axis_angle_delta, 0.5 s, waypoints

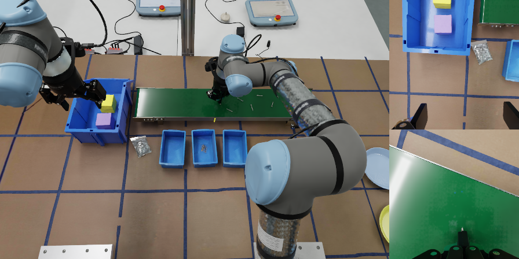R 683 -152 13, 0 0 -100, 37 -93 0, 2. L 461 277 306, 1 -1 -100, 6 -100 1, 88. Camera 77 -17 915, 46 -3 -89, -1 -100 2

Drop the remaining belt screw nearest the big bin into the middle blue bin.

right position: -1.0 0.3 4.8; rotation: 0.04 -0.11 0.99 0.3; gripper: 0.0
